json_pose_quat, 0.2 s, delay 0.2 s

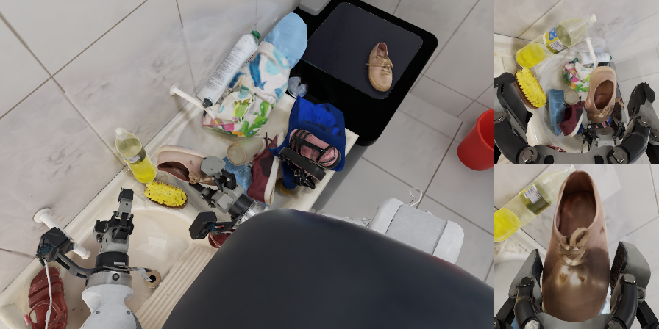R 418 -189 193, 98 -3 20, -18 -53 82, 81. L 483 -21 249, 68 -69 -23, -26 -52 81, 113. Camera 152 -14 892, 24 -34 -91, -81 -58 0
{"right": {"position": [0.418, -0.189, 0.193], "rotation": [0.383, 0.562, 0.294, 0.672], "gripper": 0.081}, "left": {"position": [0.483, -0.021, 0.249], "rotation": [0.483, 0.779, 0.073, 0.393], "gripper": 0.113}}

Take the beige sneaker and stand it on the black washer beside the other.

{"right": {"position": [0.410, -0.242, 0.197], "rotation": [0.382, 0.573, 0.270, 0.673], "gripper": 0.040}, "left": {"position": [0.487, -0.010, 0.246], "rotation": [0.479, 0.779, 0.074, 0.397], "gripper": 0.120}}
